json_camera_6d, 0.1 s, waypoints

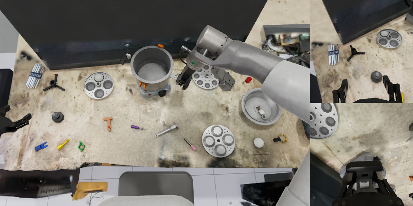R 96 -89 797, -21 24 95, -41 86 -31, 30. L -443 31 712, 28 -52 81, 94 34 -11, 72. Camera 849, 0 -34 -94
{"right": {"position": [0.096, -0.089, 0.797], "rotation": [0.886, 0.457, 0.080, -0.414, 0.856, -0.310], "gripper": 0.030}, "left": {"position": [-0.443, 0.031, 0.712], "rotation": [0.215, -0.786, -0.579, 0.936, 0.335, -0.107], "gripper": 0.072}}

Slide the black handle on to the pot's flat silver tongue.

{"right": {"position": [0.094, -0.090, 0.797], "rotation": [0.880, 0.467, 0.082, -0.424, 0.853, -0.303], "gripper": 0.000}, "left": {"position": [-0.443, 0.031, 0.712], "rotation": [0.215, -0.786, -0.579, 0.936, 0.335, -0.107], "gripper": 0.072}}
